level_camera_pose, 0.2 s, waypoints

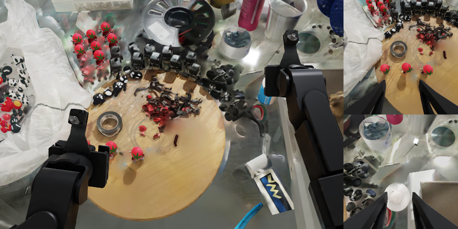R 250 725 521, -1 77 64, 100 0 2, 37. L -156 670 310, 9 70 71, 99 1 -14, 49. Camera 820, 0 86 50, 100 0 0
R562681380499577564600500502037 L461667328509570571599501486049

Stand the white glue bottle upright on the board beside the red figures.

R562681381497577564600501503036 L461667327510569571599500486050
